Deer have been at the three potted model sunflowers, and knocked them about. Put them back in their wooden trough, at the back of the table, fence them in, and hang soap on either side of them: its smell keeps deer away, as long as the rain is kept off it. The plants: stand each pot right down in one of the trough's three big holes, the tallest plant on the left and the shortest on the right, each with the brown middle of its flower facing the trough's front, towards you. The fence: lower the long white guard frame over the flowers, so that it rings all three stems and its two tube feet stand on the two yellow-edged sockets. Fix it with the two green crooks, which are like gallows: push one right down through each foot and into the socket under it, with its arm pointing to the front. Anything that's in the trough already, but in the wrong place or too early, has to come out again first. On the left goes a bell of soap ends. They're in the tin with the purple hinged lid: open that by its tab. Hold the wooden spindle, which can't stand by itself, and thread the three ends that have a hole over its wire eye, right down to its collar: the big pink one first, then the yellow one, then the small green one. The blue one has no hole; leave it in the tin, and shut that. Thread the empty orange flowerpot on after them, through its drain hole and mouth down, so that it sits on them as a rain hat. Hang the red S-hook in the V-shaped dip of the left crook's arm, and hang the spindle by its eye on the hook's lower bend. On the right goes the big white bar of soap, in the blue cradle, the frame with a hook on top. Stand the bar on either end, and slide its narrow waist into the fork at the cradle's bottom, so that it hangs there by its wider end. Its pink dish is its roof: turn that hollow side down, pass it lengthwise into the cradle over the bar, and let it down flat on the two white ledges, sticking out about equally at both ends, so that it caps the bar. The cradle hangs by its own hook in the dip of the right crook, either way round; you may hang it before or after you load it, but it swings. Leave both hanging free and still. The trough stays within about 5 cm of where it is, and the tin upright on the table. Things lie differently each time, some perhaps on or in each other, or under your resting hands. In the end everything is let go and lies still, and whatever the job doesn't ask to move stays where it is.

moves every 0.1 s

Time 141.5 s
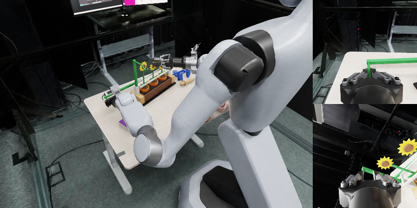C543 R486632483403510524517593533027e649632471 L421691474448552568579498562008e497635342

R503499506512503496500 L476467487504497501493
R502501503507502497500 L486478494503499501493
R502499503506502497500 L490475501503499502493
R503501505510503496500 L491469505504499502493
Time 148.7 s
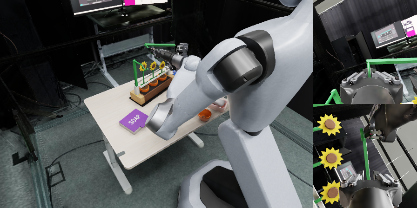C543 R507636522438453563557418496027e634628479 L484625508427504569566534568008e503638375

R503501505509503496500 L501497501e495497501
R502500505506502497500 L501496502
R501500502503501499500 L500496502
Re502503496 L500497501
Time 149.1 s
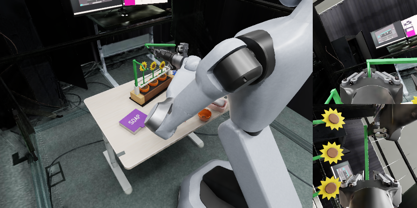C543 R508636523438451561555417489027e633627479 L484625508427504569566534567008e502638376

Re503504496 L500497501
L500497501
L500497501
L500497501
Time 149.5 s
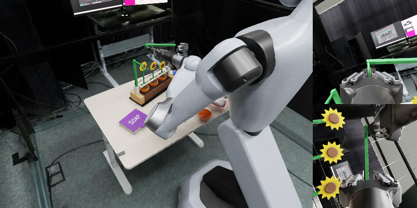C543 R508636523438451561555417489027e634628478 L484625508427504569566534568008e502638376

L500497501
hold
hold
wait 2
R493495506
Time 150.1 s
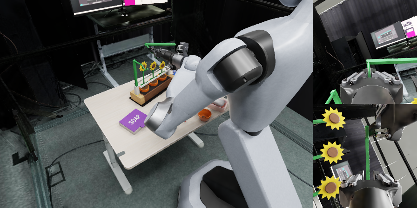C543 R507636523438451561555417488027e633628478 L484624508428503569566533568008e502638376

R487490512
R486485515501500500500
R488488514
R490491512
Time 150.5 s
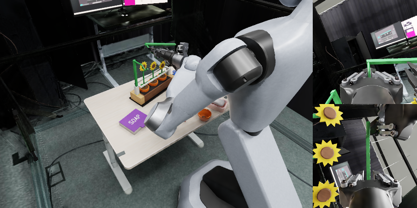C543 R502632528437451560554417488027e630626480 L484624508428503569566533568008e502638376

R492493509
R494494508
R495495506
R497495504
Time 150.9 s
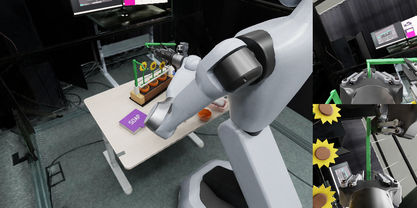C543 R500630530438451560554417488027e628625481 L484624508428503569566533568008e502638376

R497496504
R496496505
R496495505
R496495505e499501499
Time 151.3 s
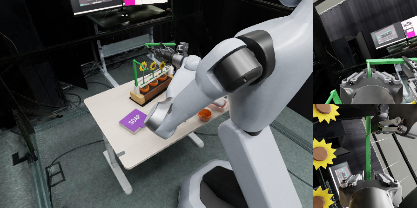C543 R498629532438451560554417488027e627625481 L484624508428503569566533568008e502638376

R497497504e500502498
R499499502
hold
hold
hold
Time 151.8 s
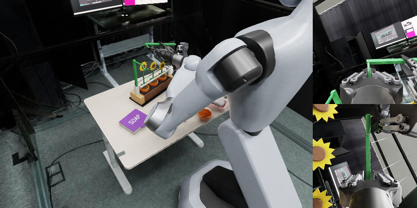C543 R498628533438451561554417488027e626625481 L484624508428503569566533568008e502638376

R500500500500499500472
R500500500500499500472
R501500501501500500483
R501500501501500500489
